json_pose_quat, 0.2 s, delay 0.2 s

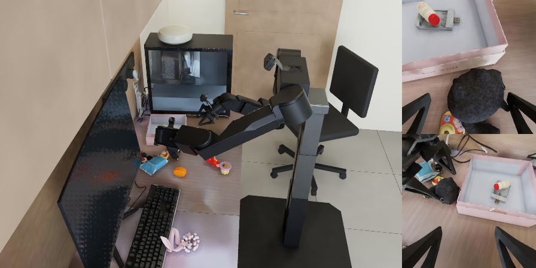R 407 -141 126, 77 27 -57, 32 -95 0, 69. L 528 -25 53, -3 -65 -76, -100 7 -2, 99. Camera 169 1561 1217, 11 -82 -56, -99 -13 0
{"right": {"position": [0.407, -0.141, 0.126], "rotation": [0.078, -0.875, -0.145, -0.455], "gripper": 0.069}, "left": {"position": [0.528, -0.025, 0.053], "rotation": [0.248, 0.637, -0.688, 0.244], "gripper": 0.099}}

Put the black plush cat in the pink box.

{"right": {"position": [0.407, -0.141, 0.127], "rotation": [0.077, -0.876, -0.145, -0.454], "gripper": 0.070}, "left": {"position": [0.522, -0.030, 0.042], "rotation": [0.254, 0.637, -0.688, 0.238], "gripper": 0.088}}
